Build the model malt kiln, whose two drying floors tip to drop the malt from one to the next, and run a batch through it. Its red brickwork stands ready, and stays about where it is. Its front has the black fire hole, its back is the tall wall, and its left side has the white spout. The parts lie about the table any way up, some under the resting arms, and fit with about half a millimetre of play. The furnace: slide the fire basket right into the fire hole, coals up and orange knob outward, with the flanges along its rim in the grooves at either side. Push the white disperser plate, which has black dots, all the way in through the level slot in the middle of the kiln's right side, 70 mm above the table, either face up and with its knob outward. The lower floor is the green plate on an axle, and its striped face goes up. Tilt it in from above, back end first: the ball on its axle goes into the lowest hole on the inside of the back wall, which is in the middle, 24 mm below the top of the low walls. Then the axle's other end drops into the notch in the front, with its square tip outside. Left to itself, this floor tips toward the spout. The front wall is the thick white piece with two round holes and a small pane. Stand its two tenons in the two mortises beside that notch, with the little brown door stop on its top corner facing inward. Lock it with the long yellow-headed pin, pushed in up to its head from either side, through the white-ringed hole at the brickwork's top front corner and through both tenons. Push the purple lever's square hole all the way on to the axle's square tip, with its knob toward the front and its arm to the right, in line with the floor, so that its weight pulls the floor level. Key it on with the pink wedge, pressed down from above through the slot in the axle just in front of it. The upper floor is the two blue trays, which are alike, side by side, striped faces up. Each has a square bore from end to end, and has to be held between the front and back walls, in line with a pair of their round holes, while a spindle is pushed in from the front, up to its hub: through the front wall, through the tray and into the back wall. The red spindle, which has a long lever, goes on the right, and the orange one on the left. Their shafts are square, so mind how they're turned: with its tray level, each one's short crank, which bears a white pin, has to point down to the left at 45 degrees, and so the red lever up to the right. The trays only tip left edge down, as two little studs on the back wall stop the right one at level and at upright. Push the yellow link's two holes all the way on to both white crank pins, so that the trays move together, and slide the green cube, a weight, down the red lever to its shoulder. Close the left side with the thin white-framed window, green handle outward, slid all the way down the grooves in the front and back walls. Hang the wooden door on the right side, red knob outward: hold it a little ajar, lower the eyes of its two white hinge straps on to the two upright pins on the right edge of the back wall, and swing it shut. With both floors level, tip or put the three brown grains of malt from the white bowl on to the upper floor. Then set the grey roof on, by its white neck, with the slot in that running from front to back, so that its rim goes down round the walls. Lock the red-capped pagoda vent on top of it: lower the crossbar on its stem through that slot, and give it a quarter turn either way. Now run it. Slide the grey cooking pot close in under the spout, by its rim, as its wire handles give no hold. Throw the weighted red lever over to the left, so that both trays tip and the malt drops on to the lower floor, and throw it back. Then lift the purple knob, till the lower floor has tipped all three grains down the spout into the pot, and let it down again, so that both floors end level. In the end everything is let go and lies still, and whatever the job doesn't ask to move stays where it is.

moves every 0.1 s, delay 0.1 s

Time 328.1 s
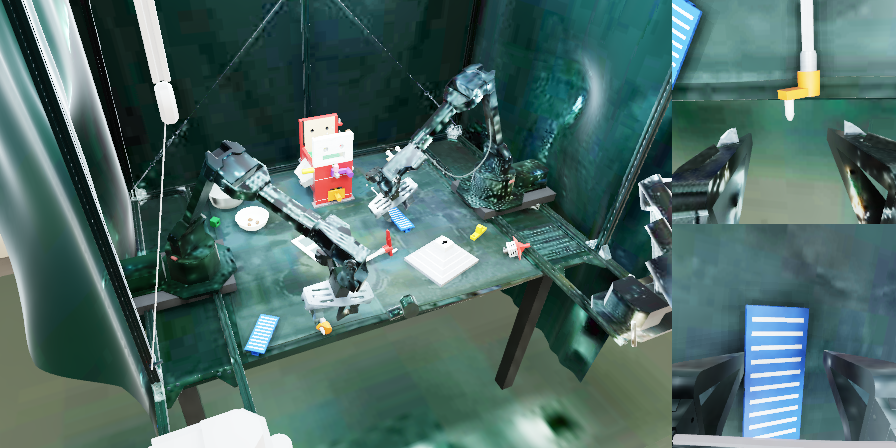C538 R549731553519590540417536457054 L497717433474596512591521535054

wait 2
R499496498
R498493497
R497488494
R496484492
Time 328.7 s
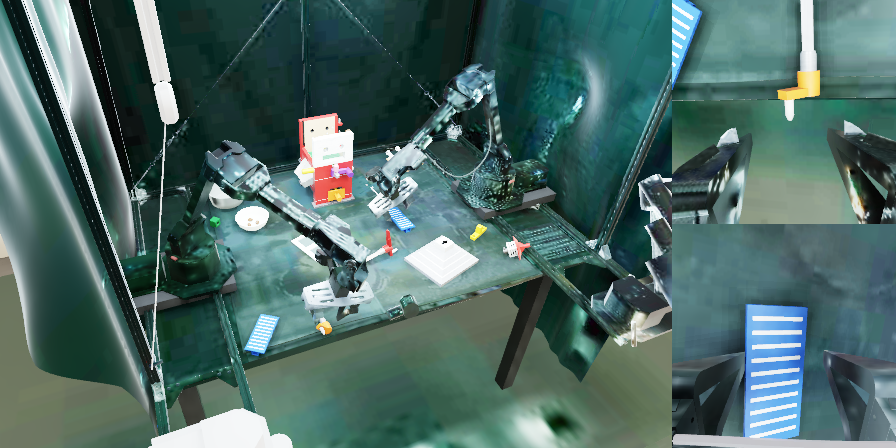C538 R549730552520589541417538458054 L497717433474596512591521535054

R494481491
R494480491
R496483493493500504500
R499486494488501507500
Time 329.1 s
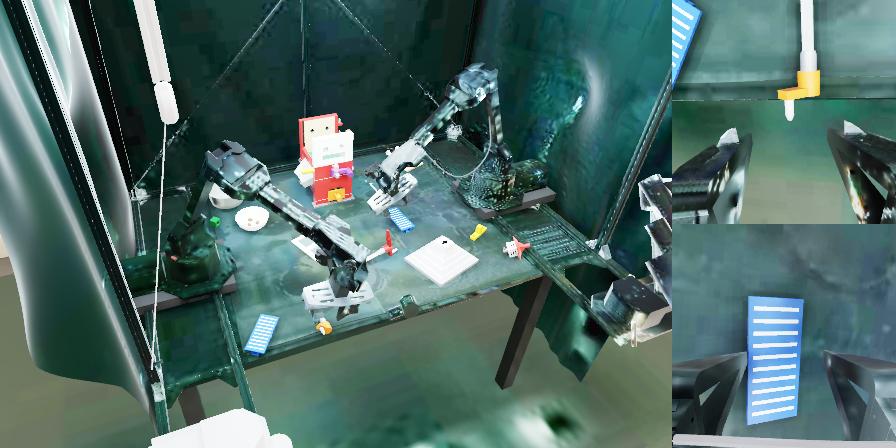C538 R548724549519590539417536457054 L497717433474596512591521535054

R501490497485502509500
R503493501484503508500
R504497502483503508500
R504499502483503508500
